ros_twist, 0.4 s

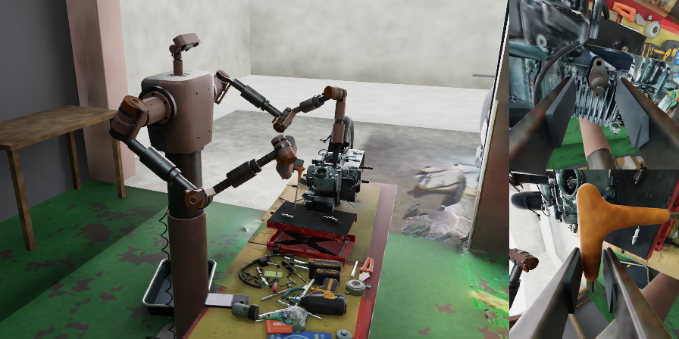R 499 -26 434, -4 79 -61, -1 -61 -79, 18. L 624 254 394, 1 -28 -96, 21 -94 28, 35. Camera 935 -1683 1049, -32 88 -34, 94 34 0

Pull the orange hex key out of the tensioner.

right_twist: {linear: {x: -0.004, y: 0.039, z: 0.026}, angular: {x: -0.01, y: 0.01, z: 0.00}}
right_gripper: {position: 0.006}
left_twist: {linear: {x: -0.056, y: -0.051, z: 0.151}, angular: {x: -0.16, y: -0.03, z: -0.09}}
left_gripper: {position: 0.046}
